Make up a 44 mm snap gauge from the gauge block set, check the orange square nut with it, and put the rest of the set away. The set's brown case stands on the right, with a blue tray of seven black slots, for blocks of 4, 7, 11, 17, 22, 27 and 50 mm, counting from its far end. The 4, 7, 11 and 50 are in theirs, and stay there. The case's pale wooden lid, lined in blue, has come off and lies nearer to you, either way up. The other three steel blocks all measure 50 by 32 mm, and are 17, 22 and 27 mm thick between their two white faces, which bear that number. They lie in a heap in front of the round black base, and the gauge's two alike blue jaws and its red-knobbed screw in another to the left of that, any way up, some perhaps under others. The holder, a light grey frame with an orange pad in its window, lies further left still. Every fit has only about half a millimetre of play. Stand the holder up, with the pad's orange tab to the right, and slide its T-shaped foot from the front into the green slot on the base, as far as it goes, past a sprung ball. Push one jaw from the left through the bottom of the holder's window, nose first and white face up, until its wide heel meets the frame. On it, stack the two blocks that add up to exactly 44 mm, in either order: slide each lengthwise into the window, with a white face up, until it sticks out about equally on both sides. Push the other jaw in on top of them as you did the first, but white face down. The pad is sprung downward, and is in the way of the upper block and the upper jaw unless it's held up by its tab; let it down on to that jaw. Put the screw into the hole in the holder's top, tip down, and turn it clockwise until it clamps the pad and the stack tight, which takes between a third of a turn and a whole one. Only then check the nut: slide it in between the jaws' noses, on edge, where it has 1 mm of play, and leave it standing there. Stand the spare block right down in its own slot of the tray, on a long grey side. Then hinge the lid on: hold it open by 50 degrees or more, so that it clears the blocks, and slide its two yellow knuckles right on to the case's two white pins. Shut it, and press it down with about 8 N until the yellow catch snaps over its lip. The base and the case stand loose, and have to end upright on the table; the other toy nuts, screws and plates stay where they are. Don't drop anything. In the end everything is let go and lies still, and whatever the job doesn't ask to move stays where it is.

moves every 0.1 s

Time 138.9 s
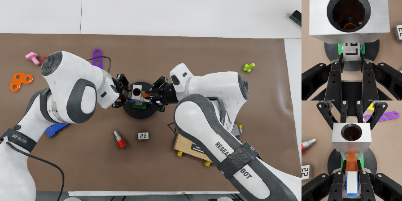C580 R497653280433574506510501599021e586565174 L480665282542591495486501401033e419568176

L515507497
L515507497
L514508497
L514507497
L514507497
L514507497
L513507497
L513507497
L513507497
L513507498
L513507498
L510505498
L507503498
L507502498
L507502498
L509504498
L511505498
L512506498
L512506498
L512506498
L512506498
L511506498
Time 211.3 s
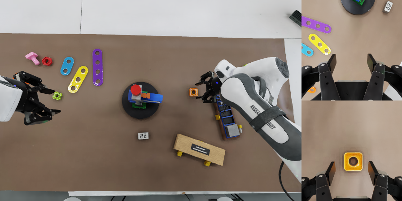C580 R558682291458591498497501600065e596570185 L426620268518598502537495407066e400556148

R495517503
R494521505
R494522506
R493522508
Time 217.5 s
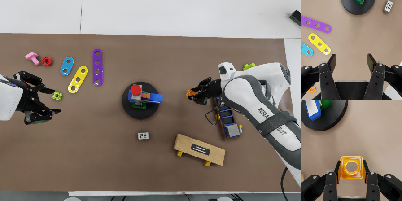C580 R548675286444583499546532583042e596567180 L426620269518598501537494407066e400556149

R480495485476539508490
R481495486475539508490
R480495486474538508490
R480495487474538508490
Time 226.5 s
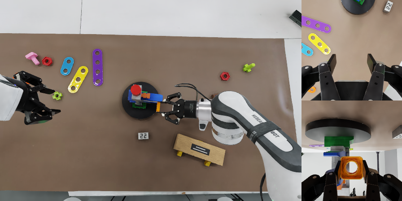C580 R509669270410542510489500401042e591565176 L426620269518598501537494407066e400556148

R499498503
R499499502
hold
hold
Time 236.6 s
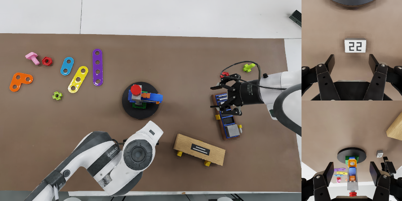C580 R559643276445583503492498400070e600557159 L492680233498600499600502504072e416561160

L507509503
L507509503
L507510503
L506509502
L505508501
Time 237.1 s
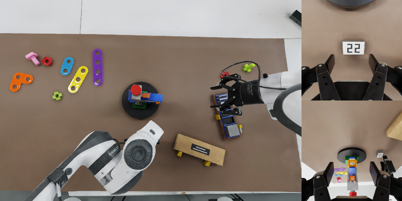C580 R559643276445583503492498400070e600557159 L493682234500600500600500504071e417561161

L503504501
hold
L500498501
L500497501
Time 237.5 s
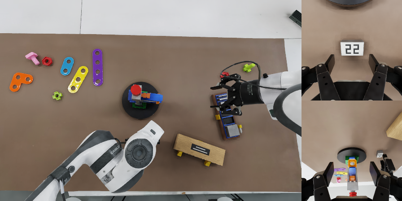C580 R559643276445583503492498400070e600557159 L494683234500600500600500504071e417561162

L500497501
L500497501
L500497501
L500497501
L499497501
L499498500
L498499500
L498499500
L498499499
L498499499
L498499499
L498499499
L498499499
L498501499
L499503499
L499508499
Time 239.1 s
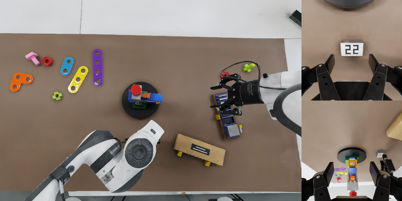C580 R559643277445583503492498400070e600557159 L494683234500600500600500504071e417561162

L499513499
L499518499
L500523498
L501525499
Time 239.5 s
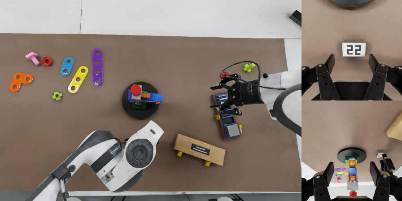C580 R559643277445583503492498400070e600557159 L493685234499600500600501504071e417562162

L503525500
L504522501
L504518501
L503514502
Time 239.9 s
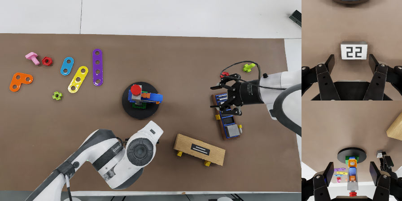C580 R559643277445583503492498400070e600557159 L493688233498600499600502504071e418562164

L503512502
L503510502
L503510502
L503510502
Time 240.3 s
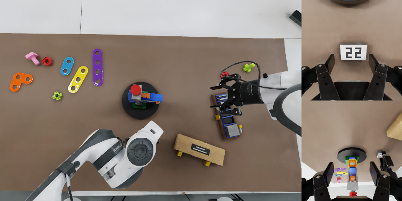C580 R559643277445583503492498400070e600557159 L493689234499600499600501504071e418563165

L502510501
L501508501
L500504501
hold
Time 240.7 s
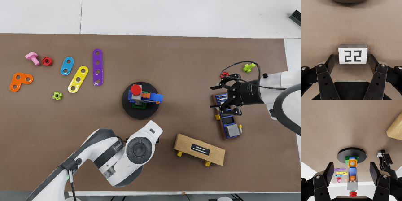C580 R559643277445583503492498400070e600557159 L493692234500600499600500505071e419563166

hold
L501497499
L501497499
L501497499
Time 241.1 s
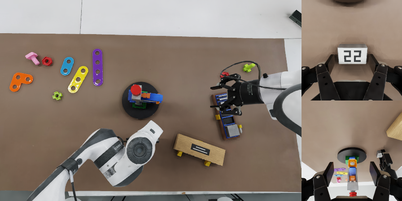C580 R559643277445583503492498400070e600557159 L494692234500600499600500504071e419563166

L500497500
L499497501
L499497501
L499497501
L500497500
L500497500
L500498500
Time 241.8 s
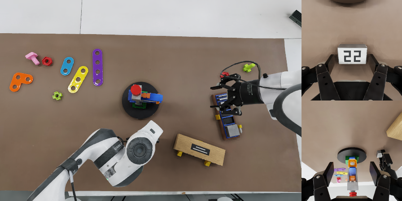C580 R559643277445583503492498400070e600557159 L494692234500600500600500504071e419563166

hold
hold
L499500499499500500460
L499500499499500500460
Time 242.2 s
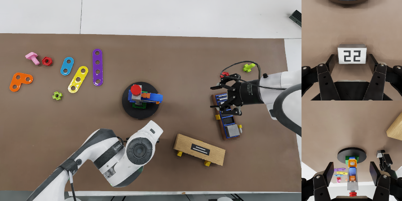C580 R559643277445583503492498400070e600557159 L494691234500600500600500504062e419563166

L499500499499500500460
L499500499499500500460
L499500499499500500460
L499500499499500500460
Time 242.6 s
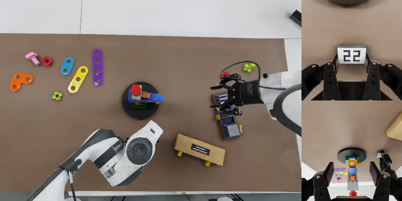C580 R559643277445583503492498400070e600557159 L494691234500600500600500504051e419563166

L499500499499500500460
hold
hold
hold
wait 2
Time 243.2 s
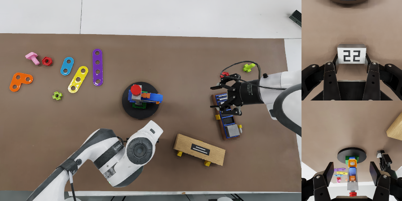C580 R559643277445583503492498400070e600557159 L493691234500600500600500504051e419563166

hold
hold
hold
R497499497501498501488 L500498499
R494499494503496501488 L500495499
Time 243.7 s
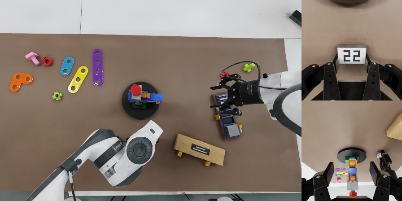C580 R558643276445583503492498400064e600557159 L493691234500600499600500505051e419563166

R485497486507490502488 L500489499
R478494479511485503500 L501482500
R467490467516479505500 L503473501500504498490
R460486458520475506500 L504466502500507497490
